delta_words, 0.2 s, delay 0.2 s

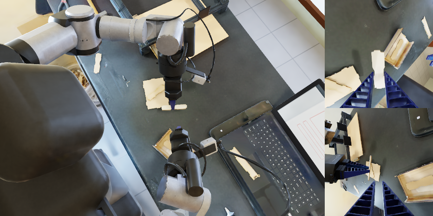R 60 893 194, 8 66 74, 25 71 -66, 17. L 40 935 294, 10 86 -50, -2 -50 -87, 23. Camera 1043, 0 96 29, 100 0 0

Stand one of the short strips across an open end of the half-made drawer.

R left 3 down 1 away 1 tipaway 0 close 1 L right 19 up 13 near 27 tipnear 8 ccw 9 tipleft 1 close 5
